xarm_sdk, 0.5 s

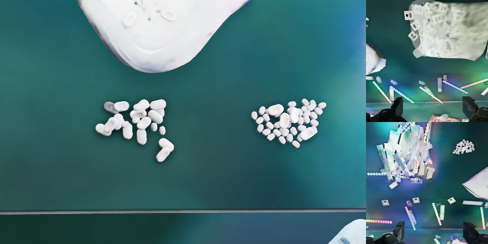R 382 -349 402, 44 3 -90, -1 100 3, 88. L 371 362 418, 47 0 -88, -1 100 0, 87. Camera 96 41 790, 27 -8 -96, 0 -100 9
right.set_servo_cartesian([382.5, -349.0, 401.6, 178.1, 26.0, 180.0])
right.set_gripper_position(850)
left.set_servo_cartesian([371.3, 361.8, 418.3, -179.7, 27.9, -179.5])
left.set_gripper_position(847)

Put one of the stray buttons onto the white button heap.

right.set_servo_cartesian([431.5, -229.9, 272.3, 173.4, 12.0, 180.2])
